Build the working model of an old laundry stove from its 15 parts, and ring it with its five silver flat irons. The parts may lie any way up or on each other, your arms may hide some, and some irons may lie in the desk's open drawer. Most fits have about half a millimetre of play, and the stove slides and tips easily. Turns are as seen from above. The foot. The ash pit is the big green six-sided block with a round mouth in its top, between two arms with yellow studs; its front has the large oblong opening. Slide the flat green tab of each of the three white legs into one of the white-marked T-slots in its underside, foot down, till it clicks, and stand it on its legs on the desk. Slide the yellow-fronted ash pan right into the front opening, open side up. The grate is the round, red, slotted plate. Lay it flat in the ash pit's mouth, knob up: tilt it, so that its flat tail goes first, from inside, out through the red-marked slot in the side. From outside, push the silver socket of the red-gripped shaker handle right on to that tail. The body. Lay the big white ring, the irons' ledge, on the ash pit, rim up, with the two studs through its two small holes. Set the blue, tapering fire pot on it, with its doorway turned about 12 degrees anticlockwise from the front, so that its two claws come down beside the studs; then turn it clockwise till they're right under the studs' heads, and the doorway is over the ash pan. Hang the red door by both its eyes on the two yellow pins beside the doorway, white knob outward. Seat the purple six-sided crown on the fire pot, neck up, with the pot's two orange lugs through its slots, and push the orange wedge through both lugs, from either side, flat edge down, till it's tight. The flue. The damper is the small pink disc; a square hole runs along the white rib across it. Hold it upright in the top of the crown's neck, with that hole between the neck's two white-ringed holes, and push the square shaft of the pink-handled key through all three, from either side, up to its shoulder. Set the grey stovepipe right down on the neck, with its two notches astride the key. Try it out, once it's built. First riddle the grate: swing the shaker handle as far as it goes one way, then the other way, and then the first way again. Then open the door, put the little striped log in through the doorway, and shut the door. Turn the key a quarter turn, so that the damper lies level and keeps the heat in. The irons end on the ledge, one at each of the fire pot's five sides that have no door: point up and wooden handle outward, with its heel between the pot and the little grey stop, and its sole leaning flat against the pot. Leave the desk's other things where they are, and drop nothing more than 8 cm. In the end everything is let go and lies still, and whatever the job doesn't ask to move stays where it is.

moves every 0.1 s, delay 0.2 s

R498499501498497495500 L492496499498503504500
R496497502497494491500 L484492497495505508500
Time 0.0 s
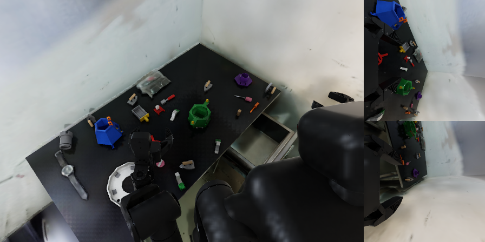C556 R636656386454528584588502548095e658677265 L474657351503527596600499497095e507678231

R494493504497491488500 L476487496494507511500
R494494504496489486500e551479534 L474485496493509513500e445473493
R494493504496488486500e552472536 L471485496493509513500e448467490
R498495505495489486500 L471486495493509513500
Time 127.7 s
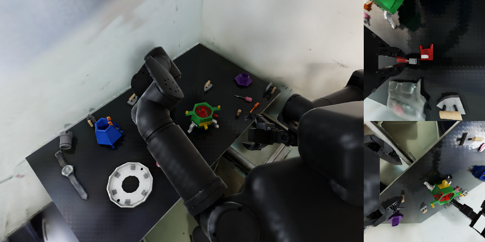C556 R564689364455572553506443582095e661623356 L486692413521596518436500577016e482599327

L500499500500500500488
L500499500500500500488
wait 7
L502485499500501500490
L503470498
L509457495501506501490
L516453490500511502490
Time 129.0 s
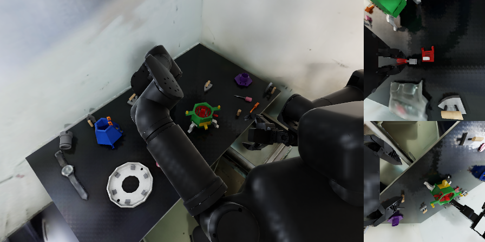C556 R564689364455572553506443582095e661623356 L487688413522596517437501578013e482596326

L521452487500513502490
L522452486500514501490
L524455484500515501490
L525457484501514501490
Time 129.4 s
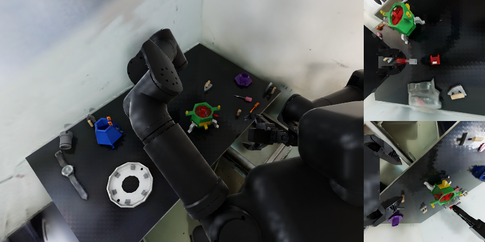C556 R564689364455572553506443582095e661623356 L494670408522597513450500586013e481584322

L527471483500513501490
L529484483500512501490e506479489
L528492482500510500490e506482491
L526495482501509501490
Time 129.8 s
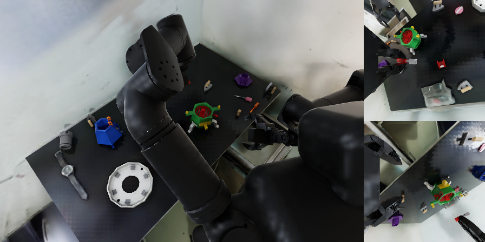C556 R564689364455572553506443582095e661623356 L505655401523597508467500594013e482574316

L528498481500510501490
L531499480500510500490
L532499481500510499490
L532499480500510499490
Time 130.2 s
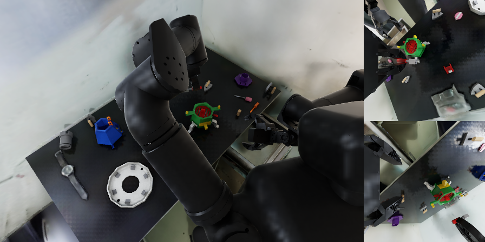C556 R564689364455572553506443582095e661623356 L516654393523597504480500598013e484568313

L532499481500510500490
L532500481500511500490
L532501481501511499490
L531501481500510499490
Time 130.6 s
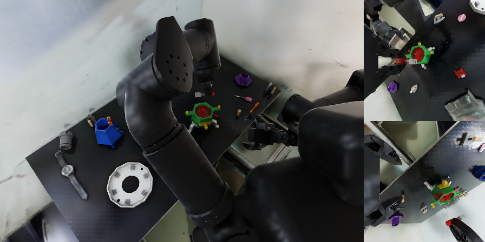C556 R564689364455572553506443582095e661623356 L528654384524597500494501600013e485565311

L531507481500510499490
L529514482500511499490
L527517482500510499490
L524520485500510499490
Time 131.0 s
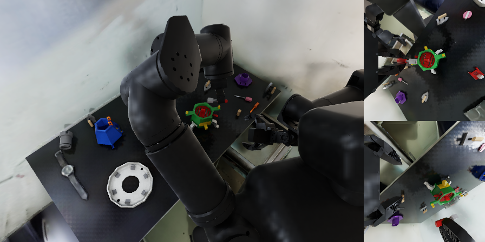C556 R564689364455572553506443582095e661623356 L541656377524597497509501600013e487563312

L521521486500509499490
L518520488499507499490
L515516490499506499490
L510510495500504499490
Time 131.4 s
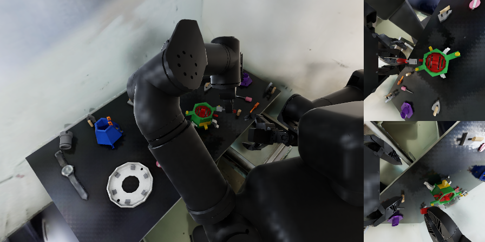C556 R564689364455572553506443582095e661623356 L549664371525597494521501598013e489565314

L506509496500503499490
L505510497500503500490
L504511497500503500490
L504509498
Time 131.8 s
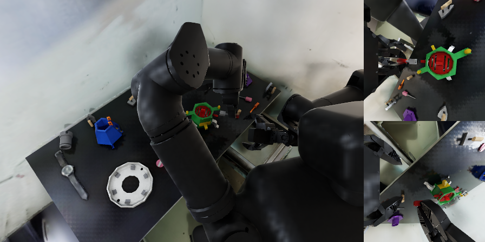C556 R564689364455572553506443582095e661623356 L552668369525597492526501597013e490567317

L503508498500502499490
L503507497e495508504
L502508497500502500490e495509504
L503507498
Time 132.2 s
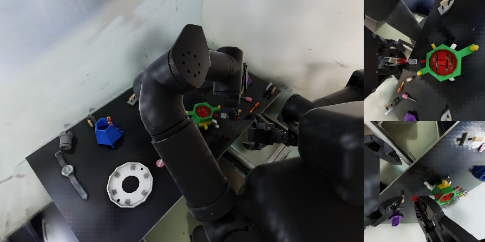C556 R564689364455572553506443582095e661623356 L554671368525597492529500596013e490568318

L503505499
L502502500
hold
hold
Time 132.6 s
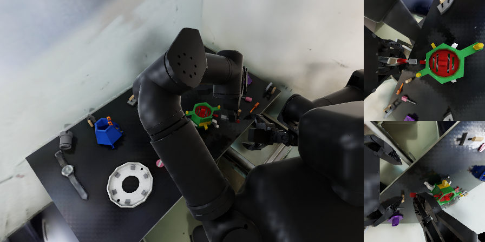C556 R564689364455572553506443582095e661623356 L554674367525597491530501595013e489571319

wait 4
L497500501501501499490
L495501502503501499490
L493501502504500498490
L493500501503500499490
L495500501
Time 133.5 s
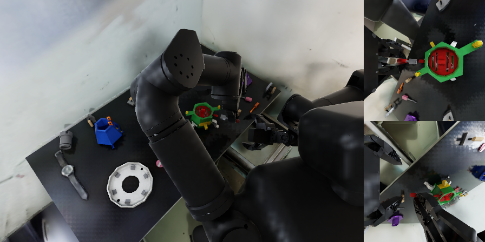C556 R564689364455572553506443582095e661623356 L553674368526596494531497595013e488571319

L498500501501500499490
hold
hold
hold
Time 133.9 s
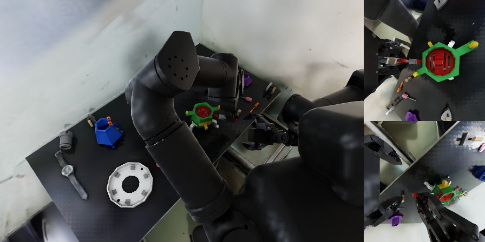C556 R564689364455572553506443582095e661623356 L552674368527596497531495595013e486571317

hold
L498499500499500501490
L498499501498500501490
L498499501
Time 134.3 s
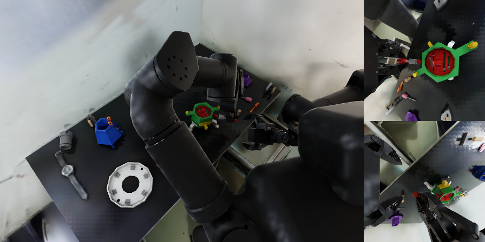C556 R564689364455572553506443582095e661623356 L552674368527596496531495595013e486571317

L498500501
L498501500
L497501501
L496501501
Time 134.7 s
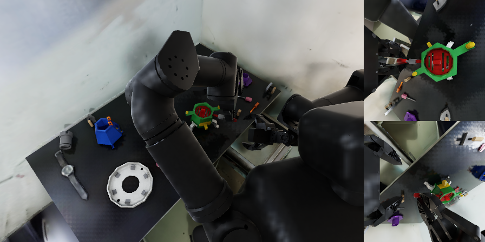C556 R564689364455572553506443582095e661623356 L551674368526596495531496595013e486571317

L496500501
L498500500
hold
hold
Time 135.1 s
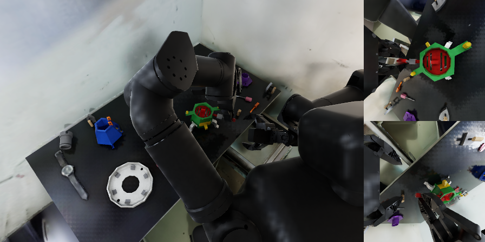C556 R564689364455572553506443582095e661623356 L550674369526596495531496595013e485571317

hold
L496500501
L494500502501500500490
L494500502
L495500501
L495500502
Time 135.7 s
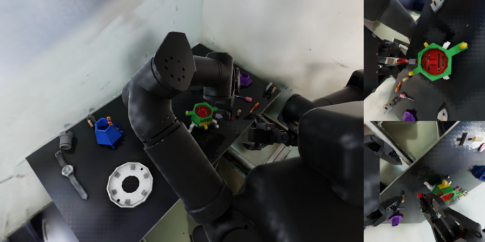C556 R564689364455572553506443582095e661623356 L548674369526596496531496595013e484571317

L494500502
L496501501
L497501501
L498500501
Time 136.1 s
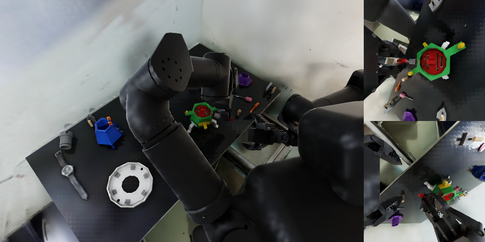C556 R564689364455572553506443582095e661623356 L547674369527596496532495595013e483572316

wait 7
L498500500499499501490
L497499501498498502490
L499499502
L501499502
L501501502
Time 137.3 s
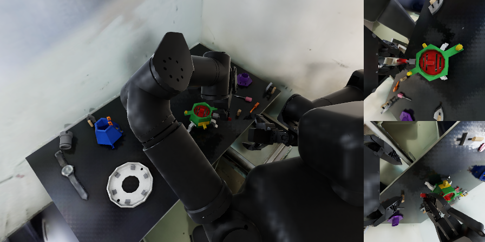C556 R564689364455572553506443582095e661623356 L546674370525597495530497595013e484571316

L501503501
L500503500
L500502499
L500501498
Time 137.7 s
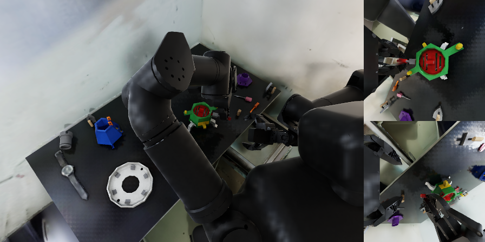C556 R564689364455572553506443582095e661623356 L546674371525597495530498595013e484572317

L500501497
L500500497
L500499497
L501499499
L502500501
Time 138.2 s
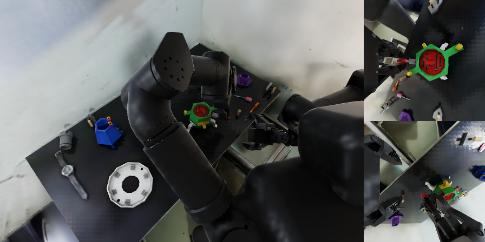C556 R564689364455572553506443582095e661623356 L545674370525597495530498595013e484572316

hold
hold
hold
hold
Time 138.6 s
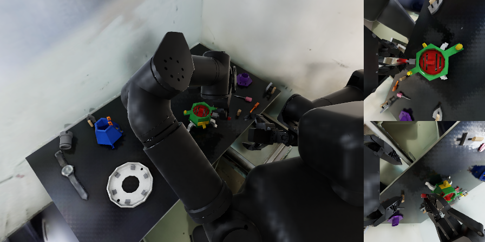C556 R564689364455572553506443582095e661623356 L545674370525597495530497595013e484571316

hold
L500500500500500500514
L500500500500500500511
L499496500500500500509
L498491500
L492479500
L487470500501499500500
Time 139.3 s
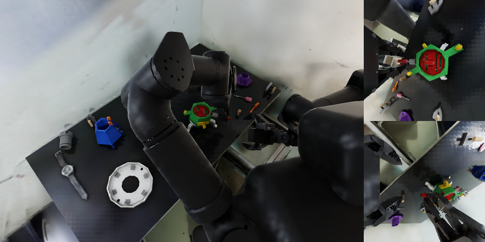C556 R564689364455572553506443582095e661623356 L545673370524597494530498595022e484571316

L478480495501496501500
L471493488499494502500
L468500485498493502500
L469502485499493502500
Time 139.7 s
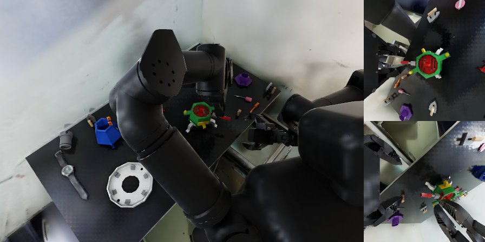C556 R564689364455572553506443582095e661623356 L538665369524597496526498597022e480568310

L468505485499493503500
L467506485499493503500
L479503490500496502500
L479503490500495501500e493496486
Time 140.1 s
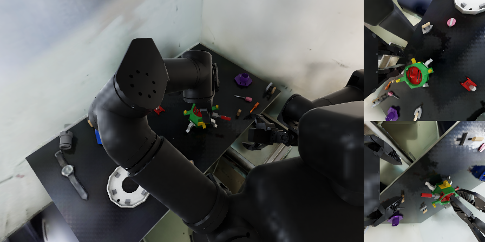C556 R564689364455572553506443582095e661623356 L525667363521598495516501599022e473567302

L473504487500494502500
L467506485499493503500
L479504490500495502500
L479503490500495501500
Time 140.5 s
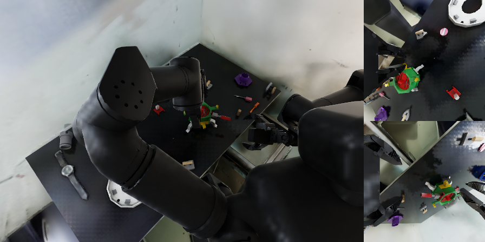C556 R564689364455572553506443582095e661623356 L514668358518598496508502600022e469566295

L473504487500494502500
L467506484499493502500
L480503489499496501500
L479503490500495502500
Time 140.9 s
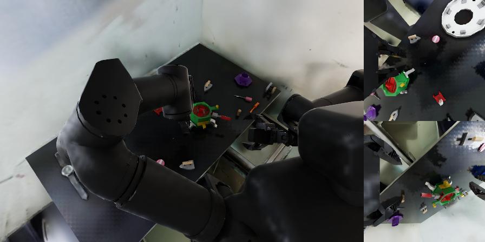C556 R564689364455572553506443582095e661623356 L503670353516599497499503600022e464568289

L472504487500494502500
L468506484499492502500
L480504490500495501500
L480503490500496501500
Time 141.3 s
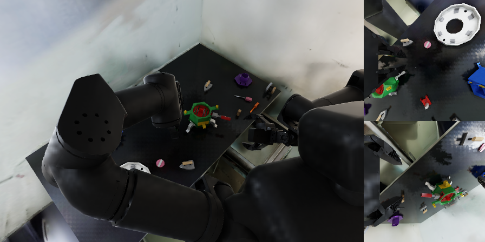C556 R564689364455572553506443582095e661623356 L493672348513599498491504600022e460570281

L473505486500494502500e496501482
L468506484500492503500e496501480
L479503490500495502500
L480503490500495501500
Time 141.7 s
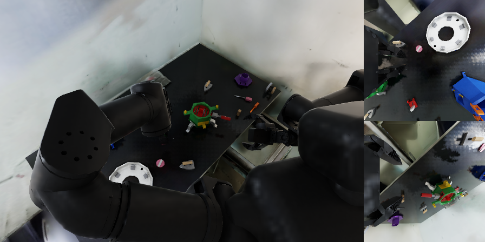C556 R564689364455572553506443582095e661623356 L482674343511599498482504598022e458571274

L473504487500494502500
L468506484500493502500
L480504490500495501500
L480503490500495501500
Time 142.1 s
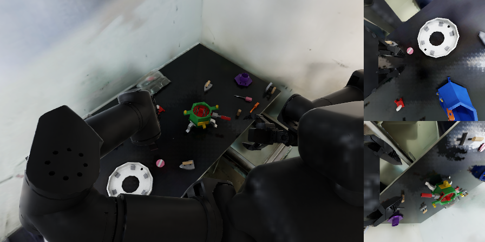C556 R564689364455572553506443582095e661623356 L471676338508600499474503597022e456572268

L473504488500494502500
L468506485500493502500
L480504491501495501500
L480504491501495501500e503495493
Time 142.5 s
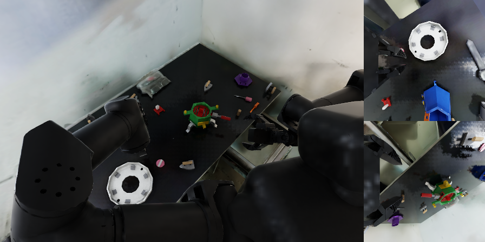C556 R564689364455572553506443582095e661623356 L461678333505600499466503594022e456573262

L476504489501495501500e504494493
L474504488500494502500
L479504491500495502500
L488502495
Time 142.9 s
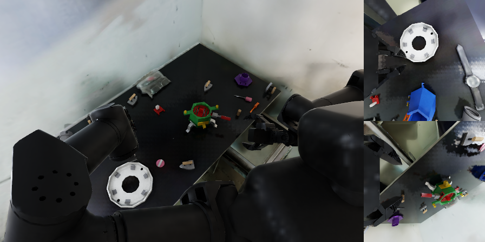C556 R564689364455572553506443582095e661623356 L451680329503600499459502591022e456572259

L491504497501498500500
L491506498
L492507497500499500500
L495506498500499501500
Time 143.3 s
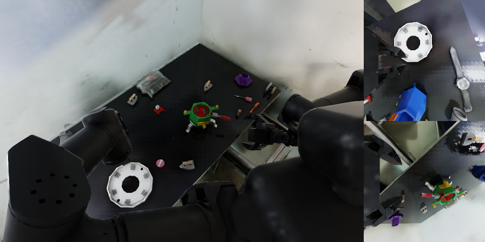C556 R564689364455572553506443582095e661623356 L446681326502600500454501589022e456572258

L496505498
L496505497500499500500
L496505498
L496504499501499500500
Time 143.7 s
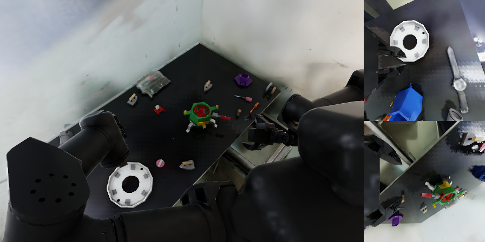C556 R564689364455572553506443582095e661623356 L443683325501600500453501588022e456573258

L496504499
L499502500
hold
hold
